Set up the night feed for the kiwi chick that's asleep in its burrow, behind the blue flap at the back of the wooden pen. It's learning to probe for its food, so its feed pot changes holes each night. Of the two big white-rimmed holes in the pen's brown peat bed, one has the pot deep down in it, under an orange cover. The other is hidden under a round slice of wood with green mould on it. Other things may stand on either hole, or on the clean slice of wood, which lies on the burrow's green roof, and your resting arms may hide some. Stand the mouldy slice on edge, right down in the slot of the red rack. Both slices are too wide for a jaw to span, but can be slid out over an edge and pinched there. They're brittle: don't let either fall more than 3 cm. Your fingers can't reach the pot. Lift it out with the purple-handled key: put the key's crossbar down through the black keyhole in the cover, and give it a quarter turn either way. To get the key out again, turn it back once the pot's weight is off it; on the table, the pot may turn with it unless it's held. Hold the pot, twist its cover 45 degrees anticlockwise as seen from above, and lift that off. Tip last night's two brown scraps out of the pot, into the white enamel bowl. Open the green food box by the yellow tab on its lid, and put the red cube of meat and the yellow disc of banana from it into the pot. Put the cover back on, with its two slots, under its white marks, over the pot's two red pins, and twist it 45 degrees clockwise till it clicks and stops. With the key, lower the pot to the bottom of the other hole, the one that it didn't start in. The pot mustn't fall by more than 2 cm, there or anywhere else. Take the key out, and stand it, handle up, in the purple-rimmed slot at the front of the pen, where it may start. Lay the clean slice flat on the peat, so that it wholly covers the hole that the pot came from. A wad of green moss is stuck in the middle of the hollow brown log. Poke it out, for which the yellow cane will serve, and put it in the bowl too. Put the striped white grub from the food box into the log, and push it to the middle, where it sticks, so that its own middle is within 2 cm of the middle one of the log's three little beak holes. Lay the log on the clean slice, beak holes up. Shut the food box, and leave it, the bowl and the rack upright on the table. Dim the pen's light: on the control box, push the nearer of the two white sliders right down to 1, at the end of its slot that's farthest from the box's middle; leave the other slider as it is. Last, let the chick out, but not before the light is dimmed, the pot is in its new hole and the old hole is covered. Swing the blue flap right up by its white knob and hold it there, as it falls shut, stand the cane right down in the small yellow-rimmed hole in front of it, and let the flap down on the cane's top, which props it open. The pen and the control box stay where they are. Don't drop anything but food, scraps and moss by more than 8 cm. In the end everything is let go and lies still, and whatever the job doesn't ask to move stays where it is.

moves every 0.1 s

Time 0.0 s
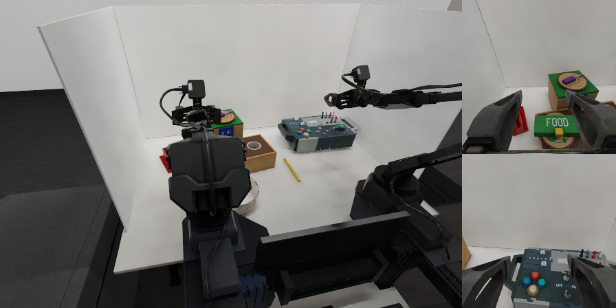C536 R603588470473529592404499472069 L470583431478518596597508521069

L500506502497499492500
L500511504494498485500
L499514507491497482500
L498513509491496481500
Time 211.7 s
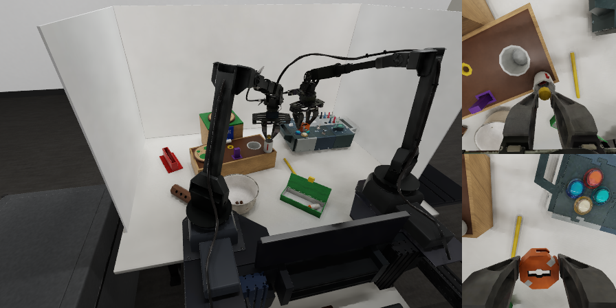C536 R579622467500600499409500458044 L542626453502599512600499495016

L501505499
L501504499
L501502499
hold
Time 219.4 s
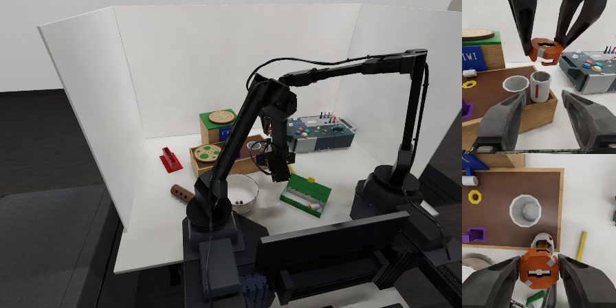C536 R541620454487598512408492462044 L544634445500516599600496501055

L495514510
L495514512
L495509514
L496505513
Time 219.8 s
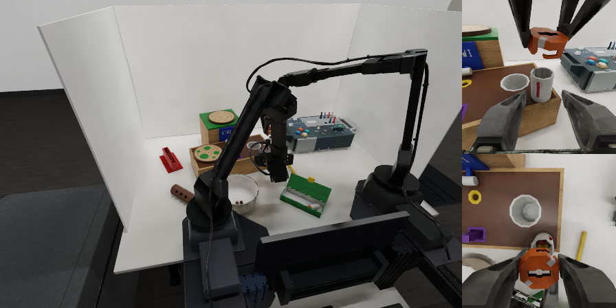C536 R541620454487598512408492462044 L544637449500517599600498500055

L496503512
L496502508
L496502507
L496501508
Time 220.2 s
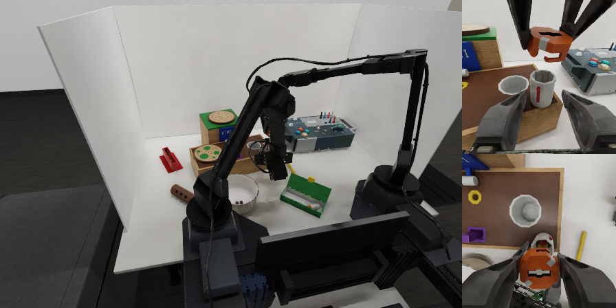C536 R541620454487598512408492462044 L544638452500517599600497500055

L496501509
L496501510
L496501508
L496501505
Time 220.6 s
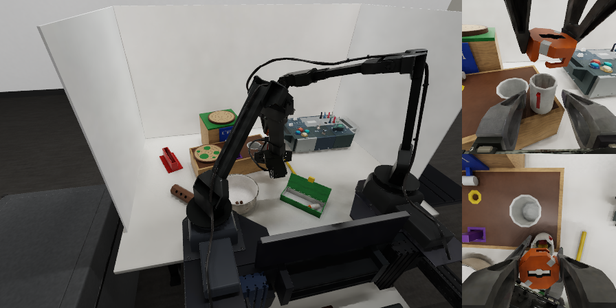C536 R541620454487598512408492462044 L544638454500517599600497501055

L496500502
L496501502
L496501502
L495501501
L496500501
L496500501
L496501501
L496501501
L496501501
L496501501
L496500501
L496500501
L498500501
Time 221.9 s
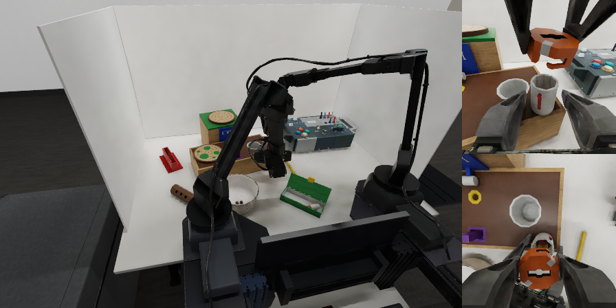C536 R541620454487598512408492462044 L543638455499517599600498501055

hold
L498501500
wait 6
L499500500500500500460
L500500499500500500460
L500500500500500500460
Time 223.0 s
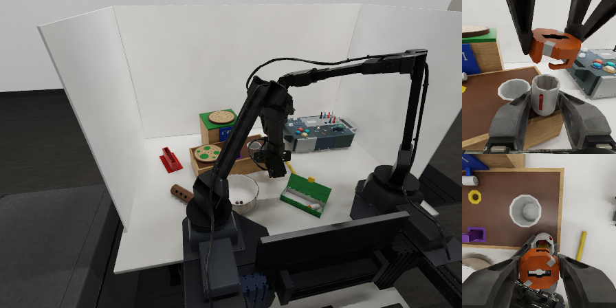C536 R541620454487598512408492462044 L543638455499516599600498501037

L500500500500500500464
L500500500500501500464
L500500499500501500464
hold
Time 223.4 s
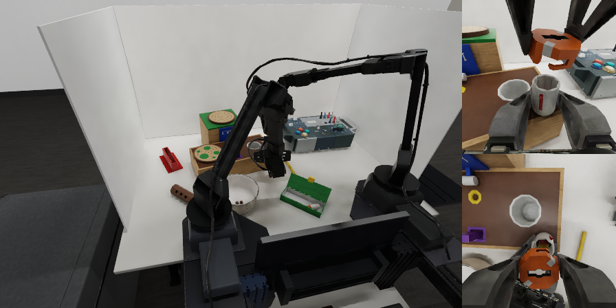C536 R541620454487598512408492462044 L543638455499516599600498501037

hold
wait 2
R501505501
R501510501
R501512501501499500490
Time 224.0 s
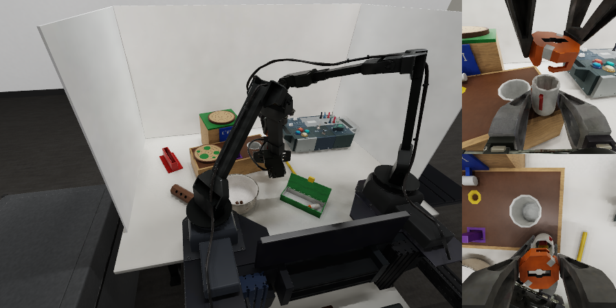C536 R541621454486598512408492462044 L543638455500516599600498501037

R502510501
R502511501
R502512501
R502513501500499499490
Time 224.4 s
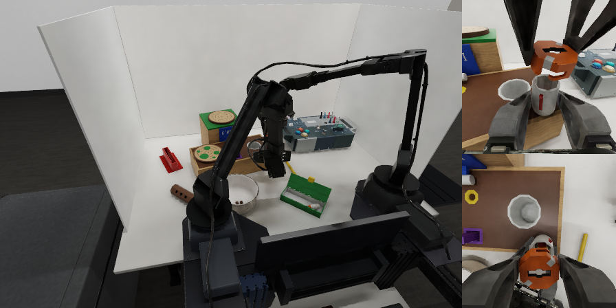C536 R541624454486598513408492462044 L543638455500516599600498501037

R503513501
R503512501
R502508502
R502506501
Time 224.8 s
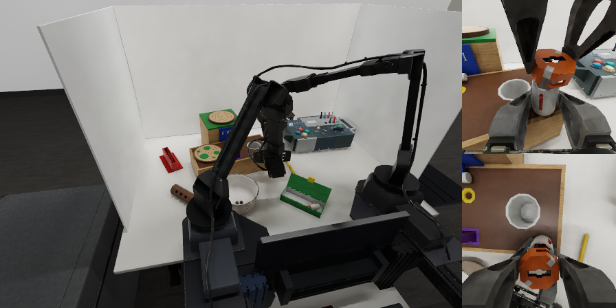C536 R541626454486598513408492461044 L543638455500516599600498501037

R502505502
R502505501
R502504501
R502504501
R502504501
R502504501
R502504501
R501503501
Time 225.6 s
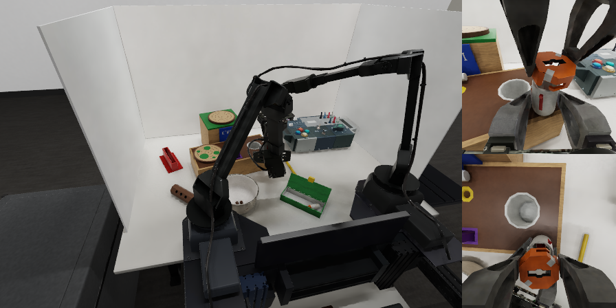C536 R542627454487598513408493461044 L543638455500516599600498501037

R500502501
hold
hold
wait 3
R500504501
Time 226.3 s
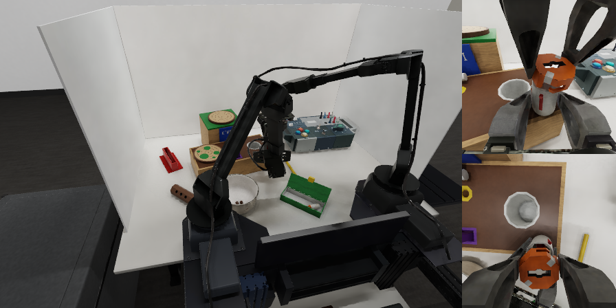C536 R542627454487598513408493460044 L543638455500516599600498501037

R500507501
R501510501
R502512501
R500508502
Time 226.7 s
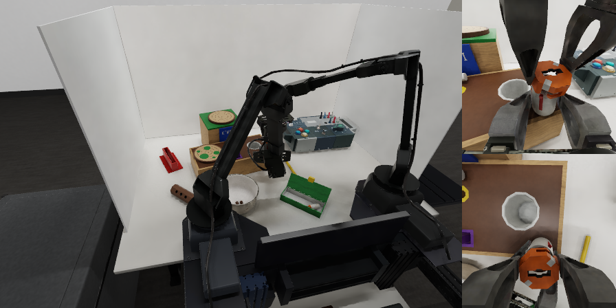C536 R541630454487598513408493461044 L543638455500516599600498501037

R498504504
R496502504
R494501505
R495503504496500493490
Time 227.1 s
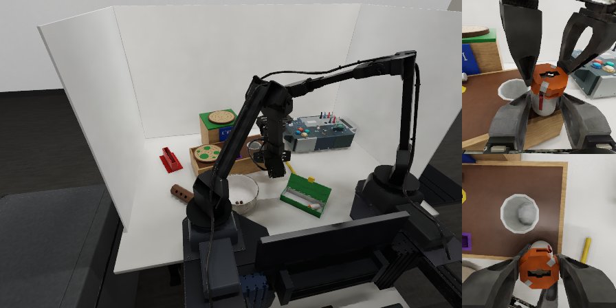C536 R541632455488599512408494461044 L543638455500516599600498501037

R497504502490500487490
R497503501492500489490
R498502500495500494490
R498501500
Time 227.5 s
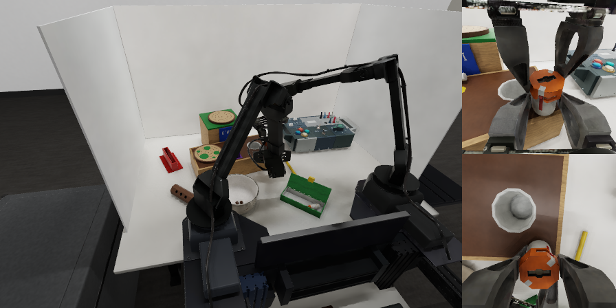C536 R541634456500600504408501461044 L543638455500516599600498501037

R499501500499500499490
hold
hold
hold
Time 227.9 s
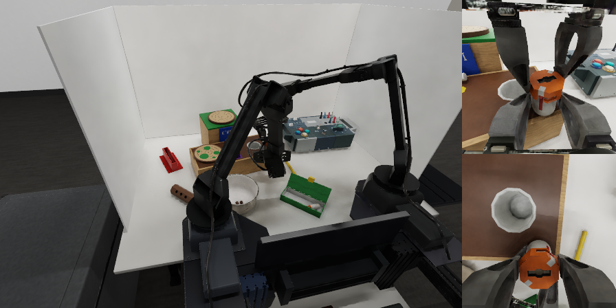C536 R541634456501600503408502461044 L543638455500516599600498501037

hold
hold
hold
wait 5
R500501500500517500490
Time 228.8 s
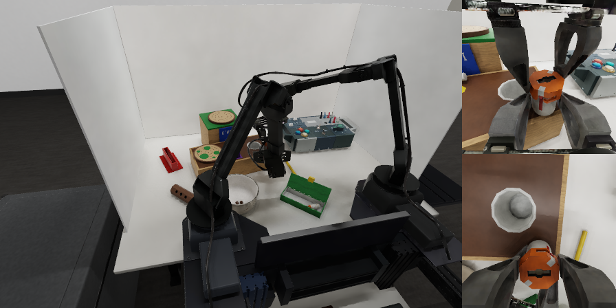C536 R541634456501600503407502464044 L543638455500516599600498501037

R500500501500533501490
R499501500500543501490
R499501499500545501490
R499500500501545501490
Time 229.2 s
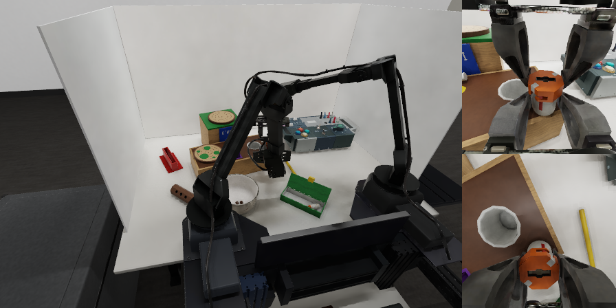C536 R542634456502600502401501515044 L543638455500516599600498501037

R498500499501545502490
R497500499501528502490
R496500499501511501490
R496500499501504501490 L502501500
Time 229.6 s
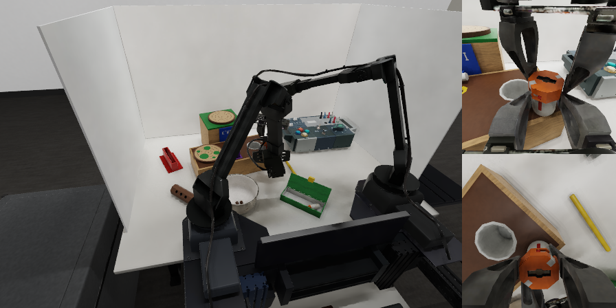C536 R542634456502600502410501543044 L542638455499516599600498501037

R497500500500503501490 L502501500
R497500499 L502501500
R497500500 L502500500
R497500500
R497500500
R497500500 L502501500
R497500500
R497500500
R497500500 L502500499
R497500500
R497500500 L502500499
R497500500
R497500500 L502500500
R497500500
R497500500501502501519
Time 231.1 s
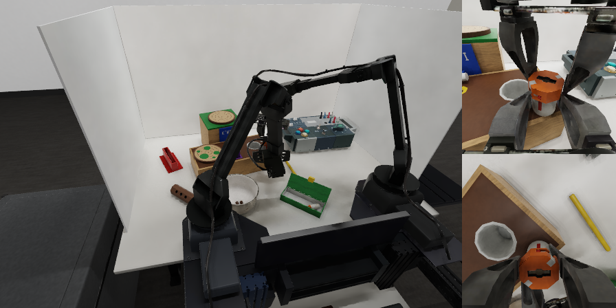C536 R542634456502600502410501543045 L542638455499516599600498501037

R497500500501502501519
R497500500501502501516
R499498499
R499498498
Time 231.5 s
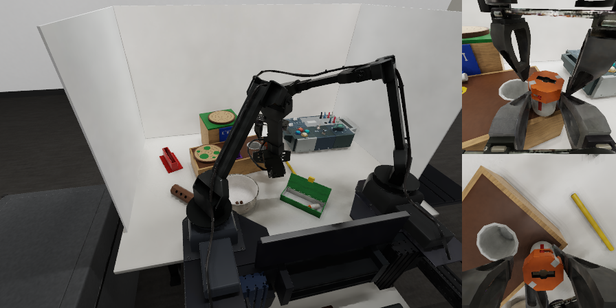C536 R541635456501600502411500545062 L542638455500516599600499501037

R499498498
R499498498
R499498498
R499498498
R499498498
R499498498
R499499498
R499499498
hold
R499499498
R499499498
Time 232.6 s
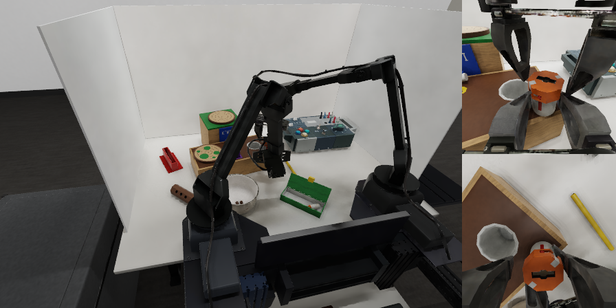C536 R541635456501600502411500546062 L542638455500516599600498501037

R499499498
hold
hold
hold
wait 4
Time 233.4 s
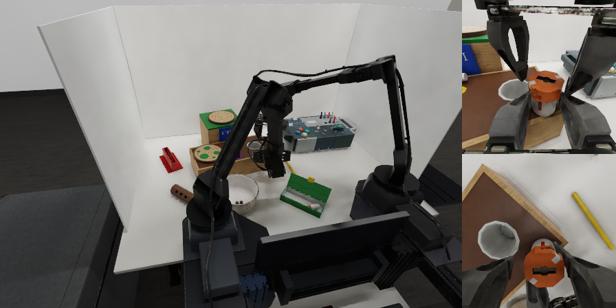C536 R540634456501600503411500545062 L542638455500516599600498501037

hold
R502501501
R502501501
R501501501
R501501501 L501500499500500500520
R502501501 L500500500500500500520
R502501501 L500500499500500500517
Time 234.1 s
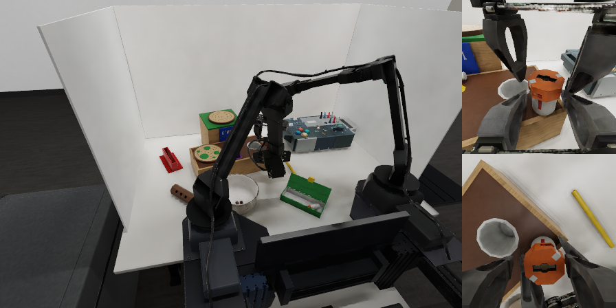C536 R540635455501600502411500545062 L543638455500517599600498501054

R503500504
R503500506 L499498500
R503499506
R503500506 L499498500
R503500506 L499497500
R503500506 L499497500
R503500506 L499498500
R502499506 L499498500
R503500506 L500497500
R503500506 L499497500
R503500506 L499498500
R503500506 L499498500
R503500506 L499498500
R503500506 L499497500
R503499506 L499498500
R503500505 L499498500
R502500505 L499498500
R502500505 L499498500
R502500505 L499498500
R502500505 L499498500
R502500505
R502500505
R502500505
R502500505
R502500505
R502499505
R501500504
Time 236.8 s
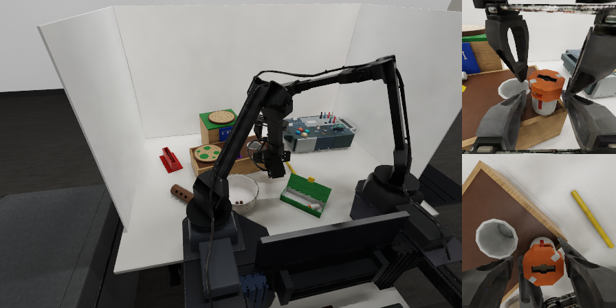C536 R541635455501600502411500545062 L542638455500517599600498501055

R500499503
hold
R499499501
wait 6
R497489502 L497498489499500501500
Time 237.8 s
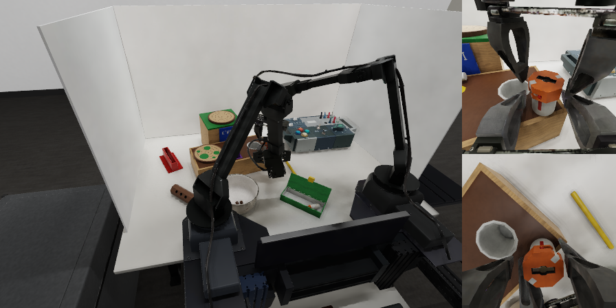C536 R541634455501600502411500545062 L542638455500516599600498501055

R496478503501500502500 L494495477
R497473502 L496493472
R498471501 L497492472
R511478500502496507500 L501497480493502496500
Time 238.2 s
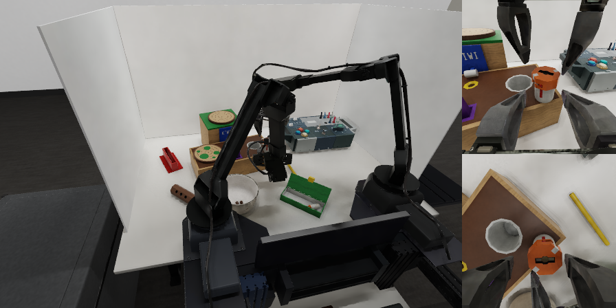C536 R540627456499600503410498544062 L542635446501518598600498500055

R525484499502492512500 L504503487487505491500
R530484503504490516500 L506508490484506488500
R529483505505490518500 L506510490482507487500
R525482504506490519500 L508510489481507487500
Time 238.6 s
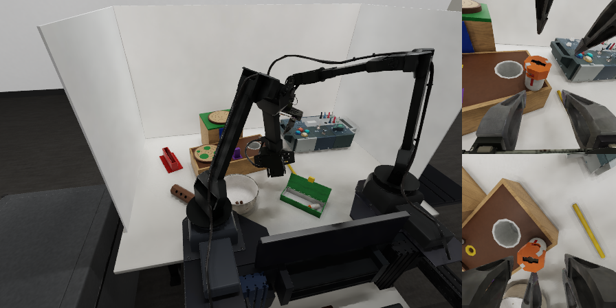C536 R549621458479598508408478531062 L546636441513534593598481493055

R522482503505490520500 L509509490481506488500
R522482503505490520479 L510510489481506489481
R523482503505490520479 L510510488480505489481
R523482503504490520487 L513509490479505490489
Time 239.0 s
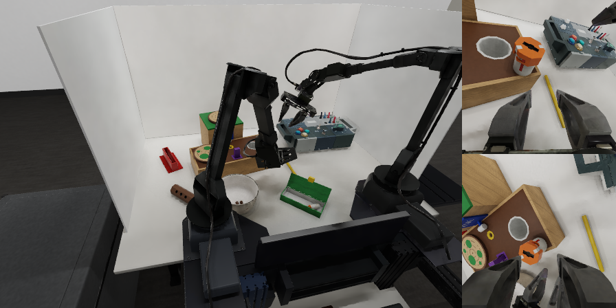C536 R557613460456589511412454514042 L551638437526551582593464493037

R523483502504490520500 L516507491479505490500
R523484503503491520500 L517506492479505491500
R523483502503491520500 L516506493479504493500
R522483501502490520500 L515508494478504496500
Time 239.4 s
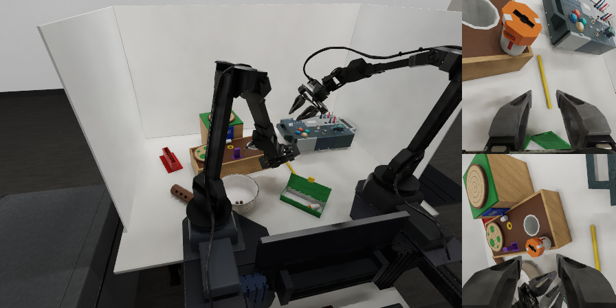C536 R566606463435576510424435497040 L556641433537567564588452499037

R522483501502490520500 L515509495477504497500
R522483501502490521500 L515510497477503500500
R522483501503490521500 L514510499478504503500
R522484502502489521500 L515511501478503507500
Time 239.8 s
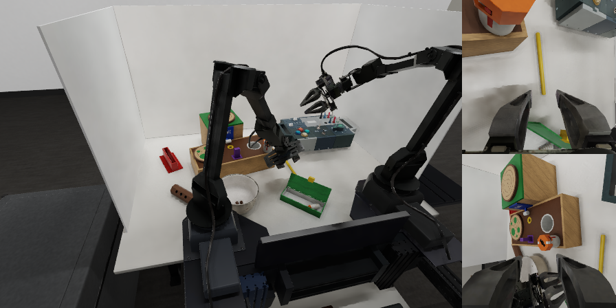C536 R575598464419558505442421482040 L562643431540582542588453509037

R522485502502489521500 L515513502477503509500
R513490502500493514500 L514513506479503513500
R505494503500497508500 L513513510481502515500
R497498501499499504500 L511512512485500517500
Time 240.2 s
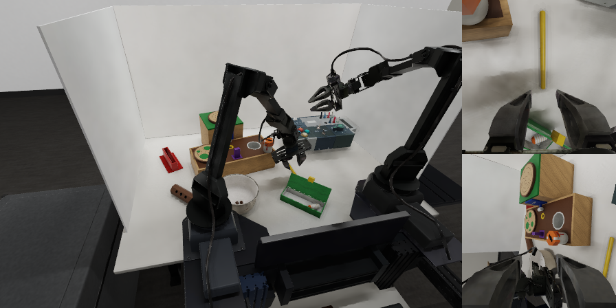C536 R581595464412547499454414477040 L567647432528594519593469518037

R496499501 L510510512489500516500
R497499501 L510508510492501514500
R497500501 L508505507495501508500
R497500501 L506504507497500507500
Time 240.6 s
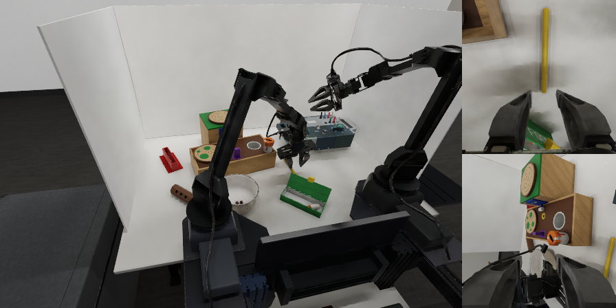C536 R580595464412547499454414477040 L570649434515598510597484520037

R497500501 L505504508498499507500
R497500501 L506504507498499509500
R498500501 L507504507498499509500
R498500501 L506504507498499509500
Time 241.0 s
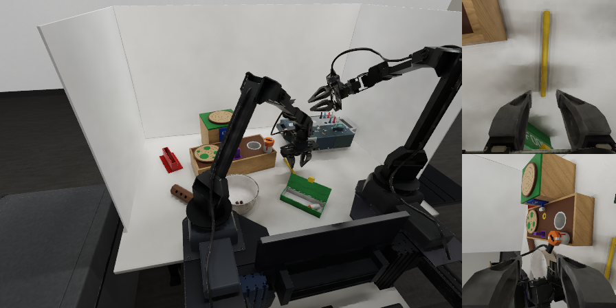C536 R580595464411546499455414478040 L572651436505600507597494522037

R498500501 L505502507498499507500
R498500501 L503501506499500504500
R498500501 L502500504
R498500501 L501500503
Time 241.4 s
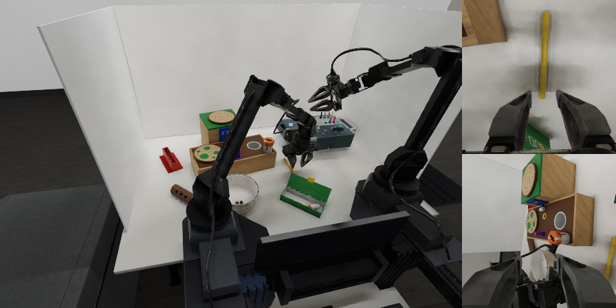C536 R580595465411546499455413478040 L573651437501600505597498523037

R498500501 L501500503
R499500501 L501500503
R498500501 L501500503
L501500503
L501499503
L502499503
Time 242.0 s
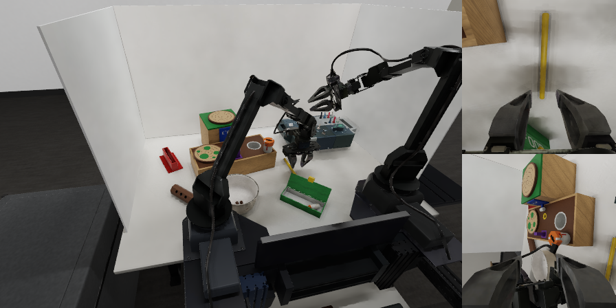C536 R580595465411546499455413478040 L573651437501600506597498522037

hold
hold
hold
hold
